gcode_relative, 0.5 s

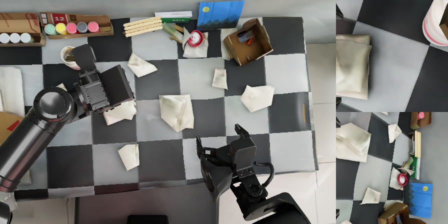R 252 -206 128, 75 15 -65, 17 -98 -3, 105. L 367 89 25, -1 0 -100, 28 -96 0, 105. Camera 301 -29 872, 1 -7 -100, -10 -99 7

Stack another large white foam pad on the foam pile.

T1 G91 G1 X38.5 Y31.7 Z-36.3 A-0.2 B6.2 C-2.2 S104.6
T2 G91 G1 X1.4 Y60.1 Z33.0 A0.1 B-0.1 C-7.6 S104.6
